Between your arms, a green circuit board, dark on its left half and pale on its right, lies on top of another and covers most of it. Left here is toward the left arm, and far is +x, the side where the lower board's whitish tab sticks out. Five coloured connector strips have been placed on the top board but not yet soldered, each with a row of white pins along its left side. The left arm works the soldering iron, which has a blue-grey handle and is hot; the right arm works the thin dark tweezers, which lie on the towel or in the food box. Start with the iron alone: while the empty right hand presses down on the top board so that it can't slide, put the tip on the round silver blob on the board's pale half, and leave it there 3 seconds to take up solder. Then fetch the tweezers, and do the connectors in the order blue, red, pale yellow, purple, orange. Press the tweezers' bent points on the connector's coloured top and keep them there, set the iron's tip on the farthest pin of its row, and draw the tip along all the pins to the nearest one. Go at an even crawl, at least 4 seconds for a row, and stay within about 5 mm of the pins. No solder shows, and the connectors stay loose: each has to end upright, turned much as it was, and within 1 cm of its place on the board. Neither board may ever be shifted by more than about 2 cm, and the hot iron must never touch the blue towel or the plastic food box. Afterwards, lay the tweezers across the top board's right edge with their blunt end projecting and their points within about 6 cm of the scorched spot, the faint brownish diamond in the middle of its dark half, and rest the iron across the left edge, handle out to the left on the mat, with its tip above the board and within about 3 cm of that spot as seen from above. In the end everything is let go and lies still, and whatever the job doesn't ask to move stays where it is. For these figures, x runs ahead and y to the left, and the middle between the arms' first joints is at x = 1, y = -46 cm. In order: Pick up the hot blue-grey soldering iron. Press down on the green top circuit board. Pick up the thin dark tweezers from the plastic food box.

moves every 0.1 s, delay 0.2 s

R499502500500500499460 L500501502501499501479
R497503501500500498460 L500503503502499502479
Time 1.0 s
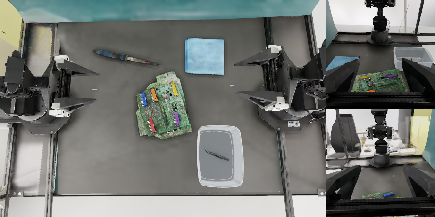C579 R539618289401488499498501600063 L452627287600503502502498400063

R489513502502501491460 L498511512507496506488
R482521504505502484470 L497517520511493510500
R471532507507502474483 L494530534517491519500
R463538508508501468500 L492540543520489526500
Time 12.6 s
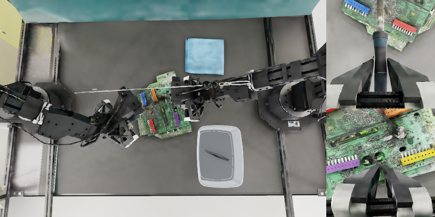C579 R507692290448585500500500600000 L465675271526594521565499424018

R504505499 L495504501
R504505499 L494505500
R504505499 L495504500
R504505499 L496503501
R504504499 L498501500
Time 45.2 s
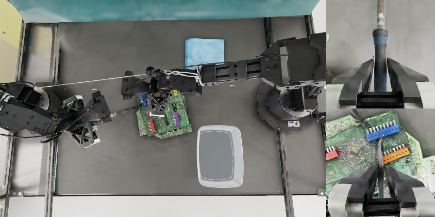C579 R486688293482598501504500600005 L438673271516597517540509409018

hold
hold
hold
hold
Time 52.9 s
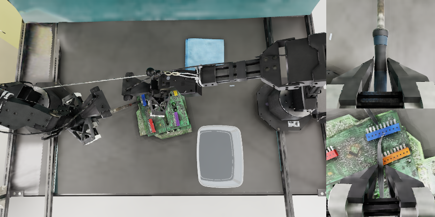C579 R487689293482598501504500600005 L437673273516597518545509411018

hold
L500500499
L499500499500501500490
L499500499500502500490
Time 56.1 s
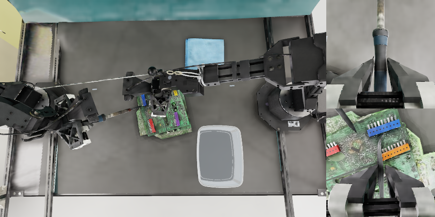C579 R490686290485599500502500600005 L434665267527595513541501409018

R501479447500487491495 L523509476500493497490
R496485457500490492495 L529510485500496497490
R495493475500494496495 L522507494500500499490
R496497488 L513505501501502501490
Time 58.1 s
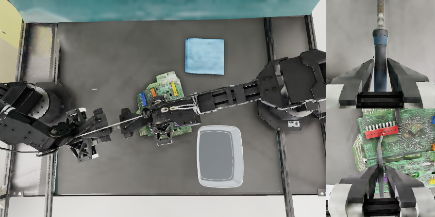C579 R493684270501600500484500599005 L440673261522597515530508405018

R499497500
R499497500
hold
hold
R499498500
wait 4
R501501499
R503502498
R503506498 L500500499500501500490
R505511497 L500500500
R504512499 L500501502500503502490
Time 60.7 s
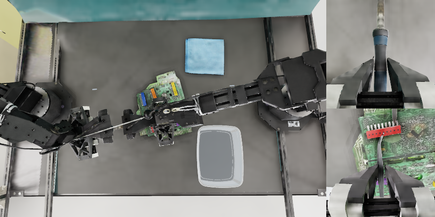C579 R494687270499600500484500599005 L441673262520597514521509403018

R500502500 L500500500501503500490
hold
L500500500501503500490
L500500499500503500490
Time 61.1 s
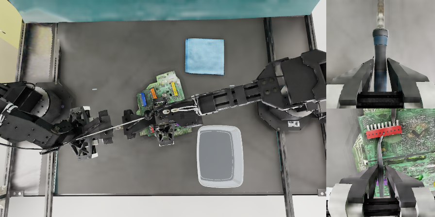C579 R494687270500600500484500599005 L441673262520597514520510402018

L500500499500503500490
hold
R501502500 L500500500500502500490
L500500499500502500490
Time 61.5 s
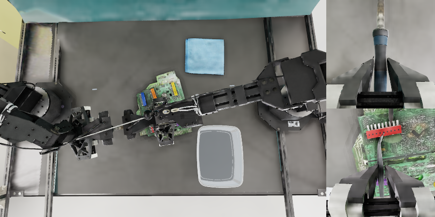C579 R494687270500600500484500599005 L441673262520597514517511402018

L500500499500503500490
hold
L500500500500502500490
L500500501501503500490
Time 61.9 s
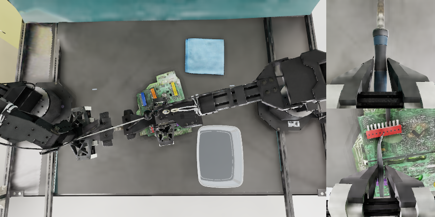C579 R494687270500600500484500599005 L441673262521597514514511402018

hold
L500500500501503500490
hold
L500500500501503500490
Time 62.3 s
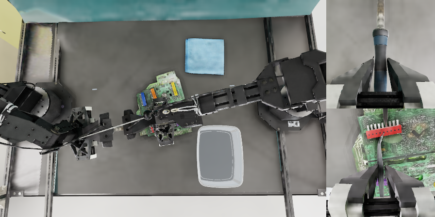C579 R494687270500600500484500599005 L441673262521597514512511401018

hold
L501500500501503500490
L501500500501503500490
R501501500
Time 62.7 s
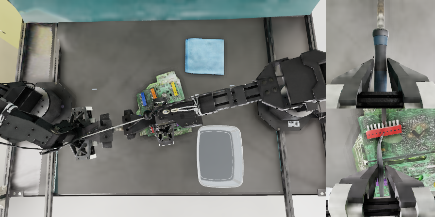C579 R494687270500600500484500599005 L441673262521597514510512401018

R500501500 L501500500500503500490
L501500500500503500490
hold
L500500500500502500490
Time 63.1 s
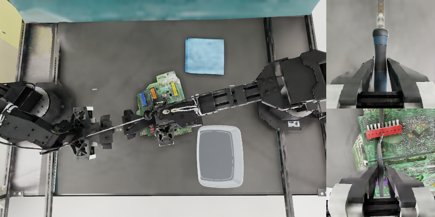C579 R494688270500600500484500599005 L442673262522597514507512401018

R500500500
L500500500500503500490
L501499500500503500490
R500500500
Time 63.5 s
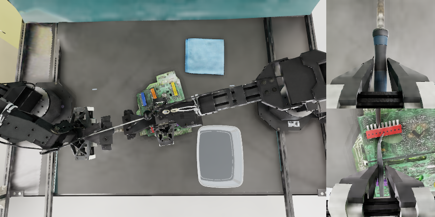C579 R494688270500600500484500599005 L442673262522597513505513401018

L501500500501502500490
L501499501501502500490
L502500500501503500490
L501500501501503500490
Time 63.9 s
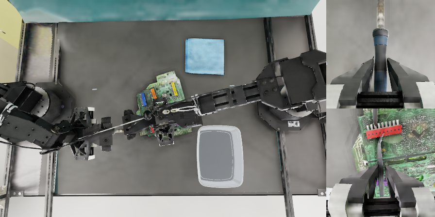C579 R494688270500600500484500599005 L442673262522597513502513401018

L501500501500503500490
L502500501
L502500501500502500490
L501499501501502500490
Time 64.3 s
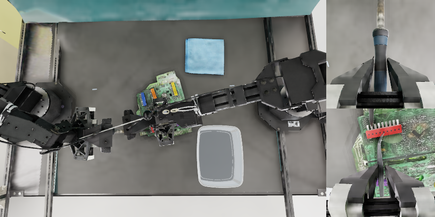C579 R494688270500600500484500599005 L442673262522597513499514401018

L501500501501503500490
R500500500 L502499501501503500490
hold
L502499500500503499490
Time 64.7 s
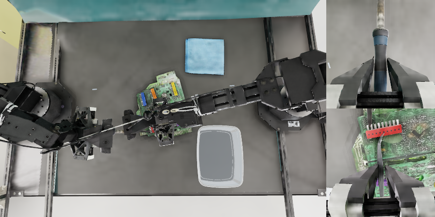C579 R494688270500600500484500599005 L442673262522597513496514401018

hold
L501500501501502500490
hold
hold
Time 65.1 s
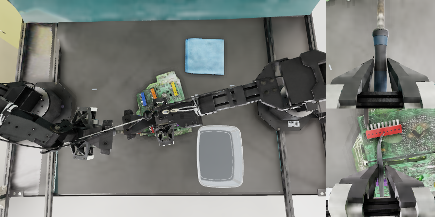C579 R494688270500600500484500599005 L443673262523596513494514401018

hold
hold
hold
R500499500 L501496500499501499490
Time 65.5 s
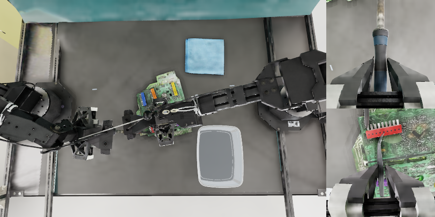C579 R494688270500600500484500599005 L443673262523596513493515401018

L502492500498501497490
R498491500500500502495 L502485499496500495490
R497483500499500504495 L502480498495500493490
R498479502499501505495 L501486498496500495490
R500476505499502505495 L501492499498500497490
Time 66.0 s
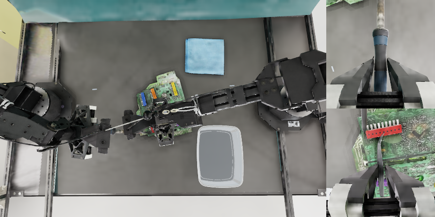C579 R494688270500600500484500599005 L443669262528596510493512401018

R510478521499506502496 L500497499
R519482534500509500495
R526483550500513498495 L502498500499498499490
R529483556500515497495 L503498502499495499490
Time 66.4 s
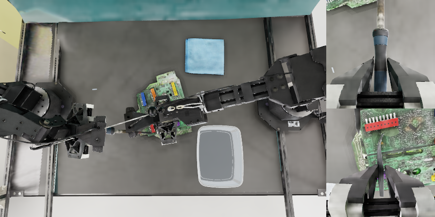C579 R498684274499600499487501599005 L443667262530595509493511401018

R530484558500516496495 L511497509498485499490
R530486556500515495495 L519496516497476498490
R524488545500512496496 L529495523496468497490
R519491535500510497496 L536495526496464496490
